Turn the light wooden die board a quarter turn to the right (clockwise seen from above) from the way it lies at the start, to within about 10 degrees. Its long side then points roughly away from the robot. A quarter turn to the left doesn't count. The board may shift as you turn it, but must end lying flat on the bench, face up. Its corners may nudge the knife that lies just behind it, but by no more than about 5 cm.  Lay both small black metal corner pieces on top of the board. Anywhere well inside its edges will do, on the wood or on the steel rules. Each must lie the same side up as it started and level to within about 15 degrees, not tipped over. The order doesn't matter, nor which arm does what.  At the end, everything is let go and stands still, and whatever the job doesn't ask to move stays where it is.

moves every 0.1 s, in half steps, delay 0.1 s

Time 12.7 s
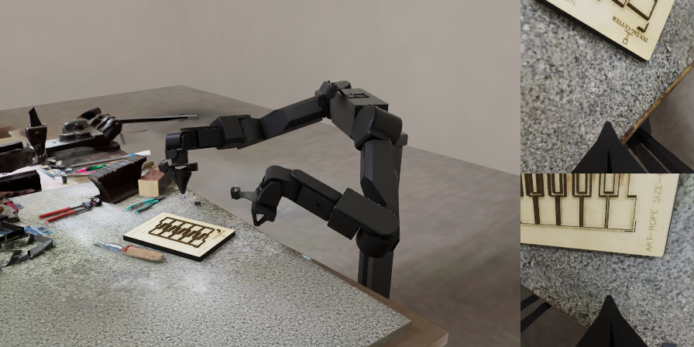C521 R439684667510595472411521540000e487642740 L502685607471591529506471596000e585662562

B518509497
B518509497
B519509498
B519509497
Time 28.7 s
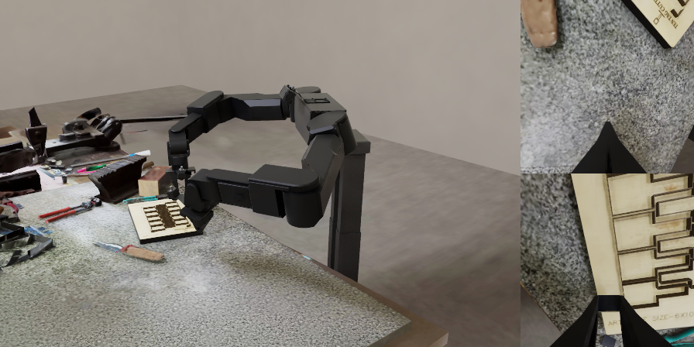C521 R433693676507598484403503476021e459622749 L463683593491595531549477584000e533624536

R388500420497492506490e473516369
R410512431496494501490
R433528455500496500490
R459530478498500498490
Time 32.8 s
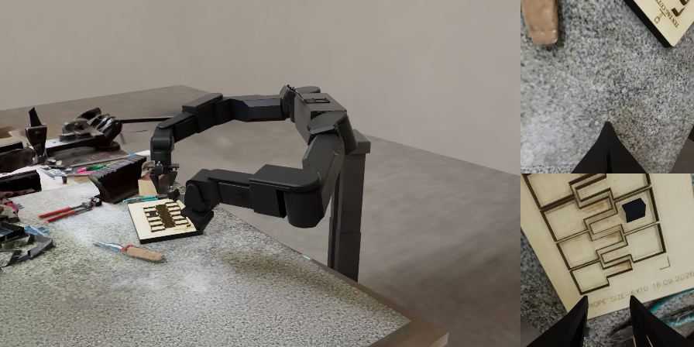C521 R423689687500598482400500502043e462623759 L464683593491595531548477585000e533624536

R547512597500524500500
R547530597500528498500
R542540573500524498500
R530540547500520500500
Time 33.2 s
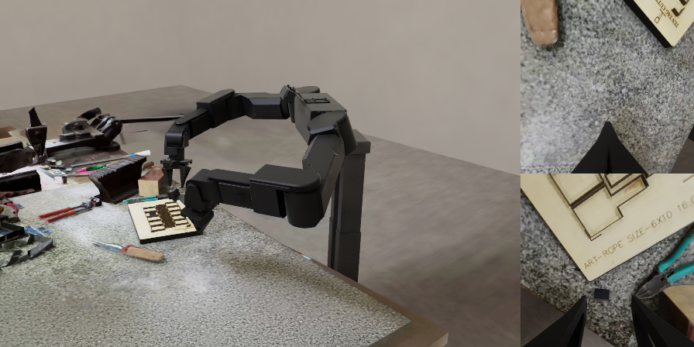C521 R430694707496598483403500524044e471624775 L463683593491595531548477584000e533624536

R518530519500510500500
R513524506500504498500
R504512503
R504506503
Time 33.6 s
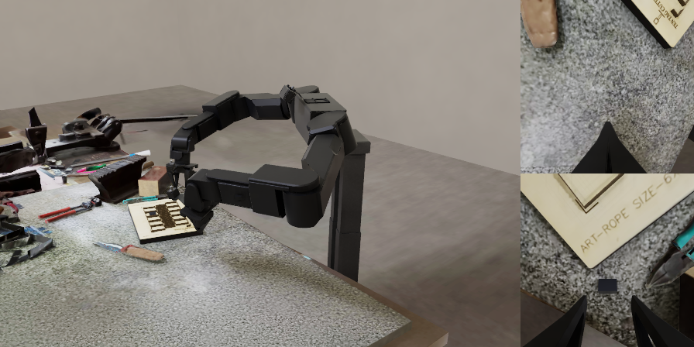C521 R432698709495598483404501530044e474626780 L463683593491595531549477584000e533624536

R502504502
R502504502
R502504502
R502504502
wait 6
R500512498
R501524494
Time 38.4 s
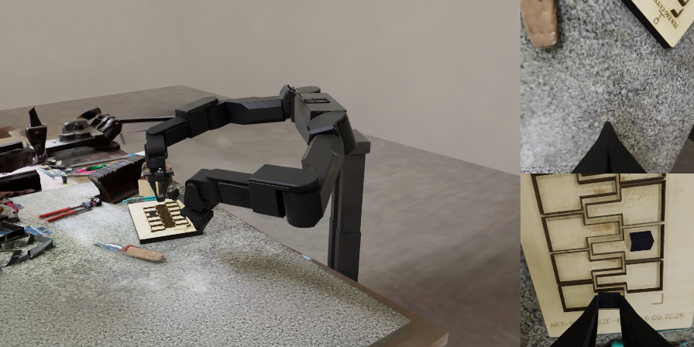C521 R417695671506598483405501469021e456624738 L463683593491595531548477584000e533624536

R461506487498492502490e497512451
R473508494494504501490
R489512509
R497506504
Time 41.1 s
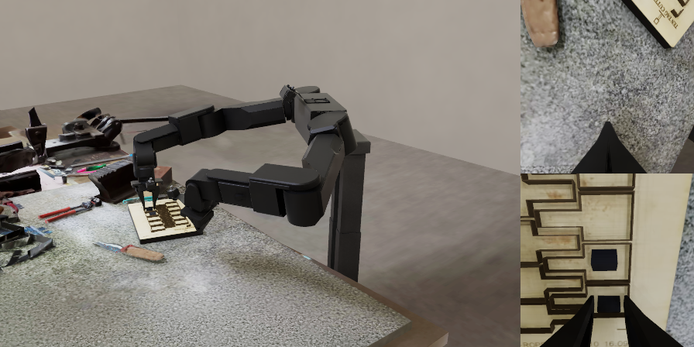C521 R410700669506598484406500465029e454627725 L463683593491595531548477584000e533623536

R500472500
R501462506498514498500 L485502508
R500456514498528498500 L470502516500496500500
R503458539500540500500 L452504526
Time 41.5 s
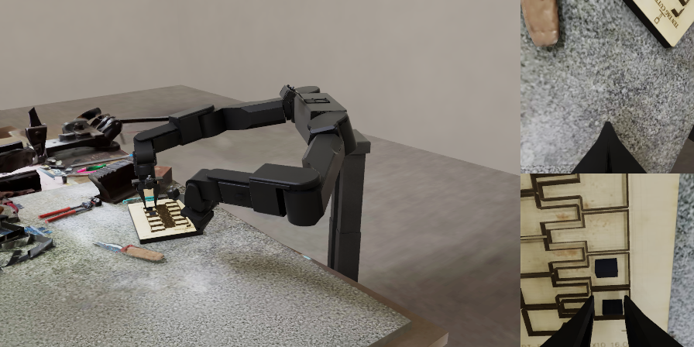C521 R412696667508598481403503476029e455627730 L462683593490595531547477585000e531624536

R509462550498550498500 L439506532502496498500
R524468556499548496500e519480606 L436508527502492498500
R533472551497548495500e525482598 L436508525502492498500
R539476556499546496490 L436508525502492498500
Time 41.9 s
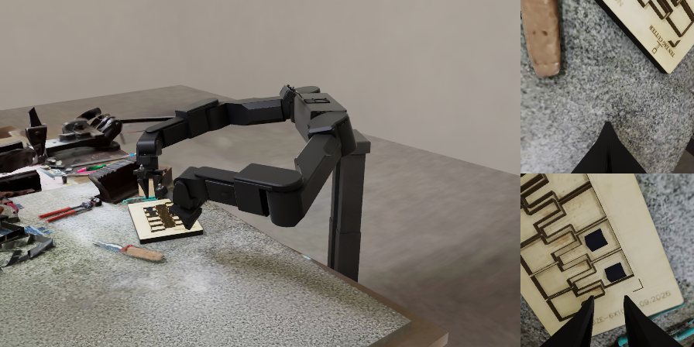C521 R413691677503597477402507519029e458625747 L452684600490594532545475586000e521625540

R540476558497548494490 L434506527502492498500e439500532
R542482558495550493487 L436506527502492498500e441498534
R543484554495548495493 L436508523500492498500
R545498551493548491492 L438512528502490498500
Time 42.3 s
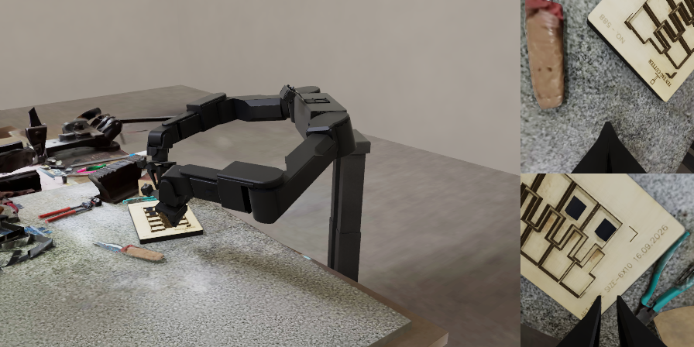C521 R418687690496597476418511557011e464624763 L441684605490594533541473587000e510626546

R544504548493550491500 L439512530503490496500
R539508542495550491493 L441512532503488496500
R535508535495550491500 L437512530502486498500
R528508520495540493500 L450512527504488499500
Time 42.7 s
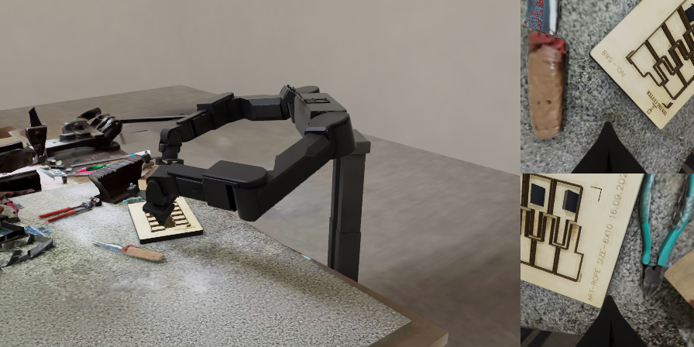C521 R423689699491596475449518584000e469626773 L430686611489593534534471590000e501628552

R523506511497528495500 L461510523504488499500
R513504508496518497500 L474510513503490496500
R509504505498510498500 L482510512503494496500
R507504509500506498500 L487506508
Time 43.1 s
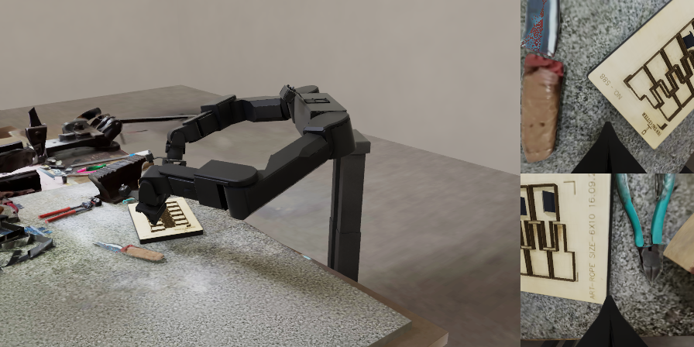C521 R425691700489596474462520590000e471628775 L426687615489593535529470591000e497629556

R505502505 L491504507
R508500503 L493504505
R508500503 L493504505
R508500503 L493504505
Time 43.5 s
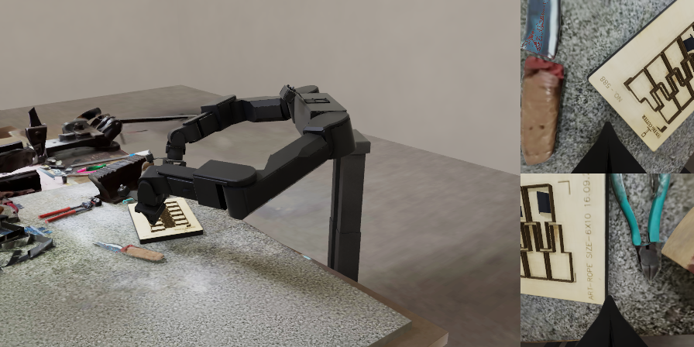C521 R425691700489596475464520591000e471629775 L425687615488593535528469591000e496629557

R505502505 L495502505
R503502506 L500504502
R501502506 L502504500
L502506500
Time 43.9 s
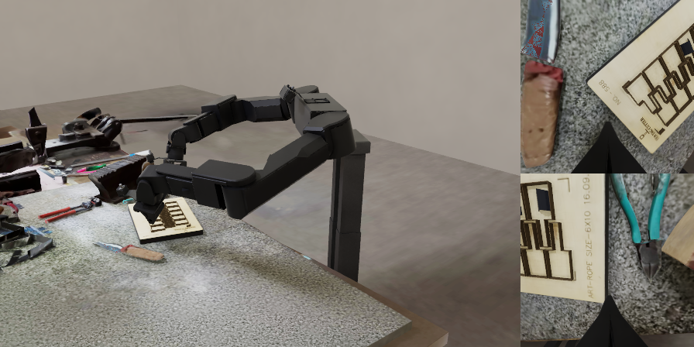C521 R425691701490596474464520591000e472629775 L424687615488593535528469591000e496629558

L500504500
hold
hold
hold
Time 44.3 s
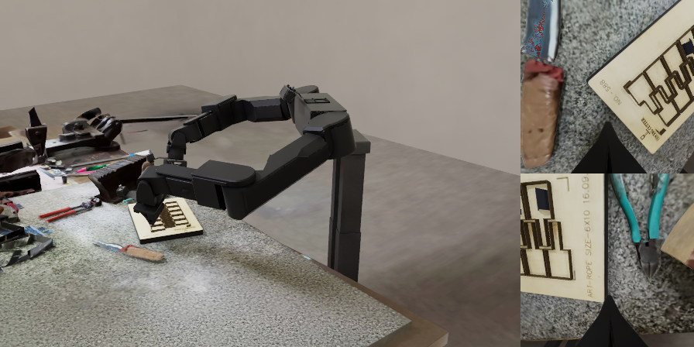C521 R426691701490596474464520591000e472629776 L424688615488593535528469591000e496630558

hold
R501518494 L499522504
R499536490498498502500 L499542508500500502500
R502552488 L501560506
R501554494 L504560501
R495542493 L501548494
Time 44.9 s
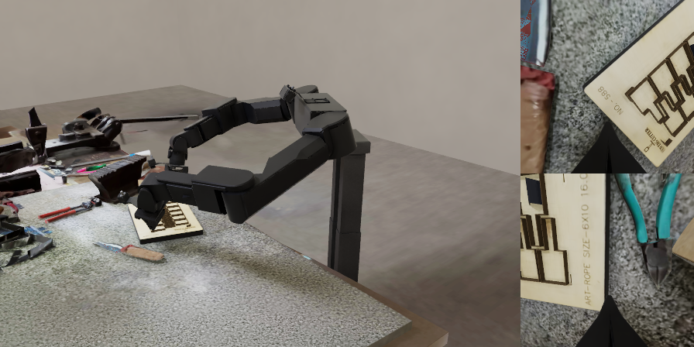C521 R426698700489595472464522591000e472632775 L424695618487592537528468590000e495634559

R497534494 L501540492
R497526495 L501528494
R499522496 L503522496
R497516494 L503516496
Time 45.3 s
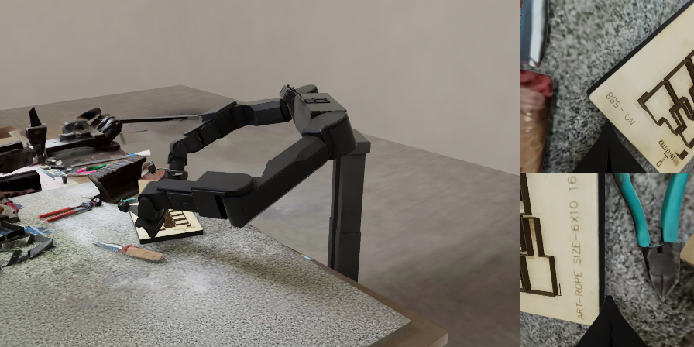C521 R426701700489595472464522591000e472635775 L424700617488592537528468591000e495636560

R499512494 L503512496
R499510494 L503508496
R499510496 L503508496
R499510496 L503508496
R499510496 L503508496
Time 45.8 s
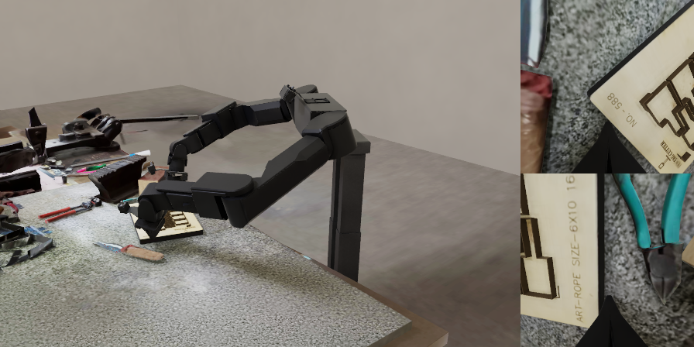C521 R426702700489595472464522591000e472635774 L424701617488592536528468591000e494636560

R501508496 L502506498
R500504498 L500504498
hold
hold
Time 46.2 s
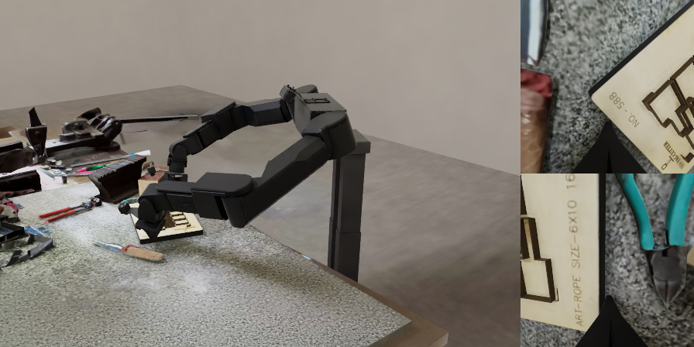C521 R426703699489596473463522591000e471635774 L424701617488593536528469591000e494636560

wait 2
R501502496 L502504502
R501502494 L501508506
R503502490 L501508508
R505502491 L499504508
R511502491 L496502501
R514500488 L496502499
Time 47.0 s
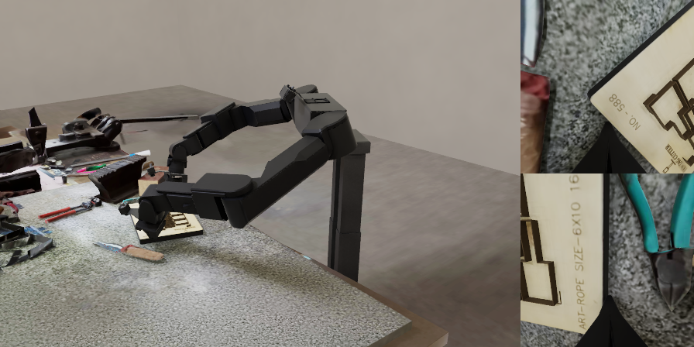C521 R426703698489596473464521591000e471636773 L424702617488593535528469591000e494637561

R520500487498496498500 L495500495
R525500481498494498500 L493500493500502500500
R532500476496494497500 L489500488498504498500
R538500471496494497500 L488498486
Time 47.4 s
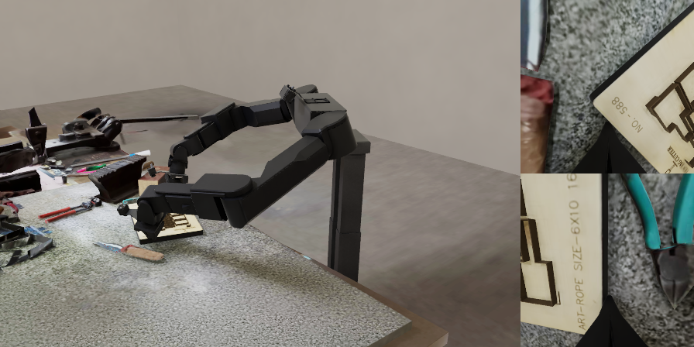C521 R427703698488596474465521591000e471636773 L423703616490593536530468590000e494637561

R545500468494494497500 L482496483498502502500
R548498462494492497500 L480492483
R550498462492492497500 L478490485498502502500
R548496460492492497500 L477488489496504501500
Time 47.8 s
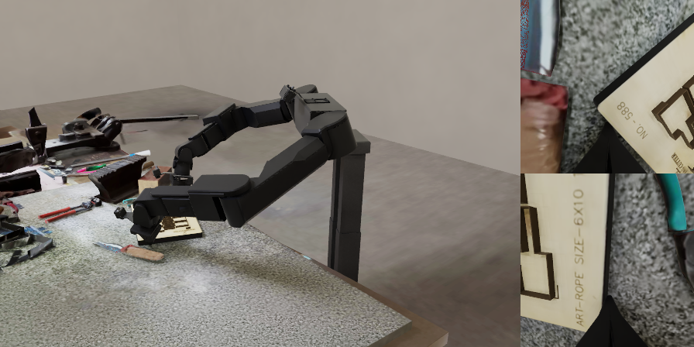C521 R432704695488596473464522591000e471637773 L421704613491593535531469590000e492637562

R550496460492492497500 L475488493
R546492460492492497500 L476488495497504504500
R546492460492492497500 L476488497497504504500
R544492461492492499500 L476488501497504504500
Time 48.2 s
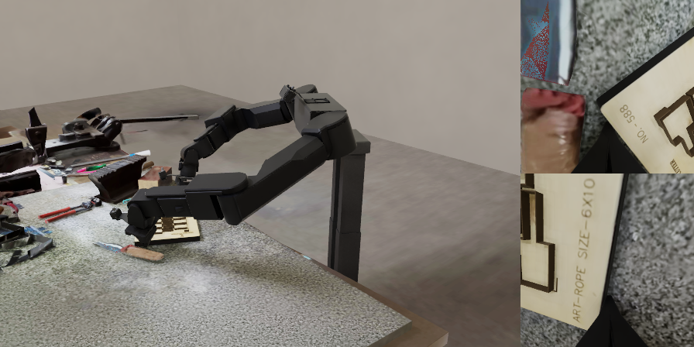C521 R438704691489595471464523590000e471639772 L418704611492594533533472590000e491636564

R539492465492492499500e503522496 L477488505
R535492468492492499500e503522496 L481488509500504502500
R528492472492494501500 L482488512
R526492473494494499500 L484488514
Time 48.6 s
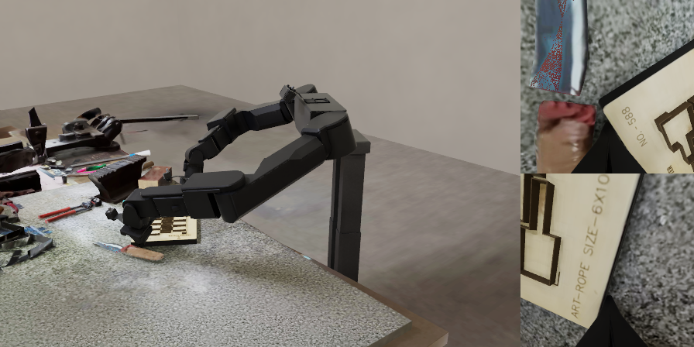C521 R442704689489595469462525589000e472642772 L415704610492594532535473590000e489636566

R523492477496494499500 L488488513
R519492478496494499500 L492488513499504504500
R517492480496494499500 L494488513
R512492484496494499500 L494488513
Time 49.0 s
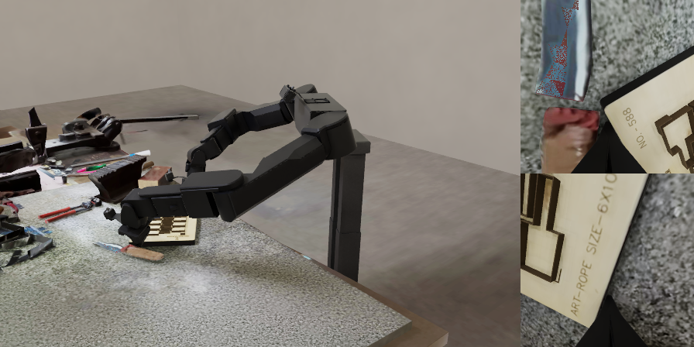C521 R444704688490594469462525589000e472642772 L414704610491595531535474590000e488636567

R512492484496494499500 L494488513
R510492485496496499500 L496488516
R510492485496496499500 L496488514
R508492487 L496490512
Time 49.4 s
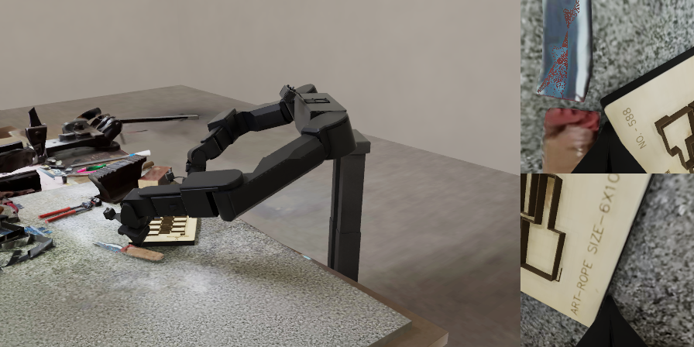C521 R445704687491594468461526588000e472643772 L414704610491595531535474590000e488635567

R504494488 L496490512
R501494492 L498494512
R499494492 L499496510
R499496494 L501498510
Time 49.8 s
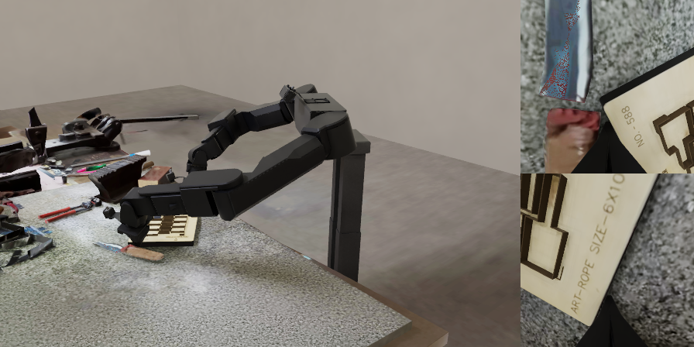C521 R445704687491594468461526588000e472643772 L413704610491595530535475590000e488635567

R499496494 L501498510
R499496494 L501498510
R499496494 L501498510
R499496494 L501498510
R499496494 L501498510
R499496494 L501498508
R499496494 L501498510
R499496494 L501498508
R499496494 L501498508
R496492497498492500500 L503496506502502498500
R494488503498486498500 L506494503504500499500
R485492506500494502500 L503496504
R476492511501504504500 L503496508
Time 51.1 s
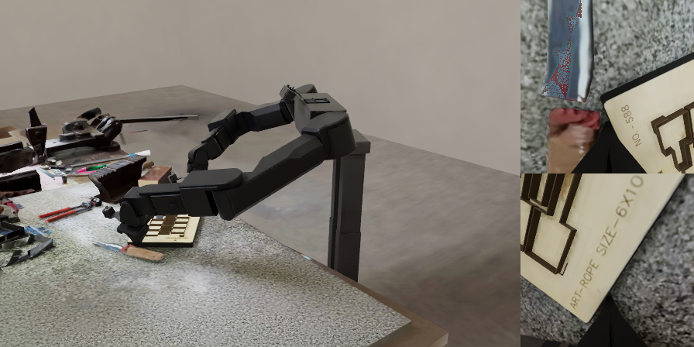C521 R449704685497594466454529584000e472643772 L413703610491595530535475590000e488635567

R479492509501504506500 L499496508
R481492507501504508500 L496496512502502500500
R485492506501504508500 L490496513
R493494505499504508500 L486496516502504500500
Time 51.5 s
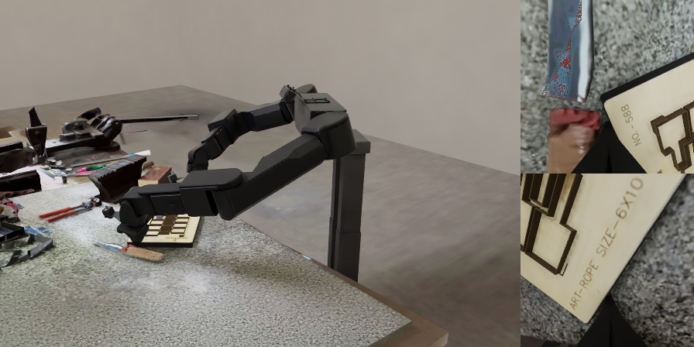C521 R448704685496594466455529584000e472643772 L413703610491595530535475590000e487635568

R500494500499502510500 L481498518500506502500
R506494497499500510500 L479498519
R511494493501500508500 L477498521500504502500
R511494491501498508500 L477500519500506502500
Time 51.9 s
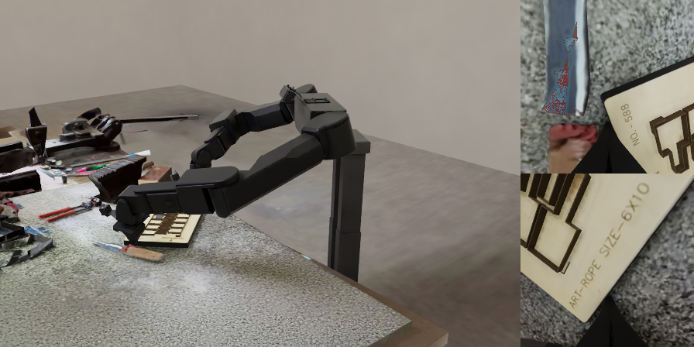C521 R450704684492594466455527585000e472643771 L409703613490595530538475589000e484634572

R514496486501498508500 L477500517
R513496482501498510500 L478502515498504500500
R513494480501496510500 L480504513498504502500
R513496482503498508500 L480504515498504502500
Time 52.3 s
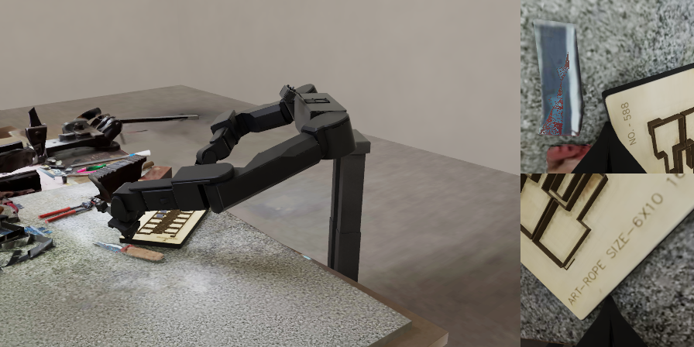C521 R454703682489593466453525585000e471644769 L404702616490595530542477588000e481634578

R512496485503498508500 L484506516
R510498483503498508500 L482506516498502500500
R510500487503500508500 L484510516498504500500
R508502485503500508500 L484510512498504500500
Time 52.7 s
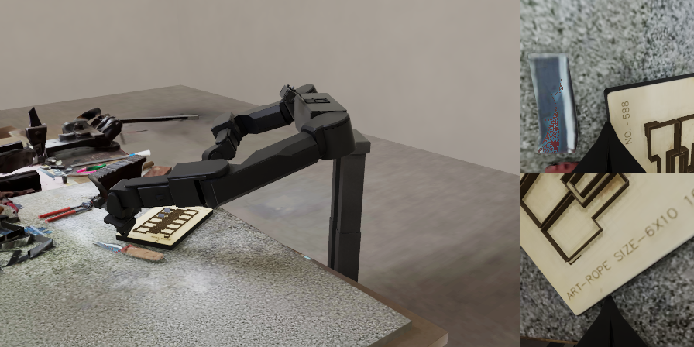C521 R458703678486593467451522584000e469645766 L401701620489595530545478587000e478633583

R506502487505500509500 L486512512498502500500
R506502487505500509500 L489516509498500500500
R504500488505500509500e491510477 L491516505498500500500
R503502494505502507500 L491518495496498499500
